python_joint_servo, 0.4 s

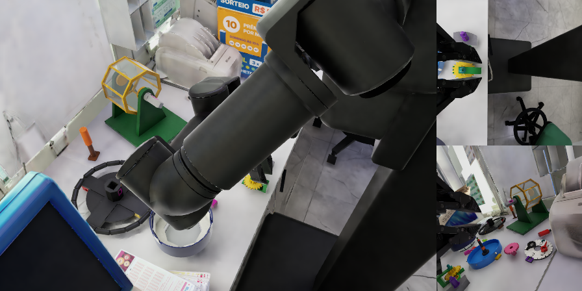R joints 42 -62 24 -120 -132 4 24, 227 -133 170, 64 70 -30, -47 5 -88, 24. L joints -44 36 -96 -111 -35 -10 -78, 105 46 64, -34 0 -94, 2 100 -1, 29. Camera -21 596 847, 27 -58 -77, -90 -43 0
right.servo_j([0.737, -1.089, 0.426, -2.090, -2.301, 0.077, 0.415])
right.gripper.move(0.024)
left.servo_j([-0.766, 0.626, -1.679, -1.940, -0.613, -0.178, -1.359])
left.gripper.move(0.029)

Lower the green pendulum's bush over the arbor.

left.servo_j([-0.757, 0.608, -1.693, -1.906, -0.626, -0.187, -1.346])
left.gripper.move(0.030)
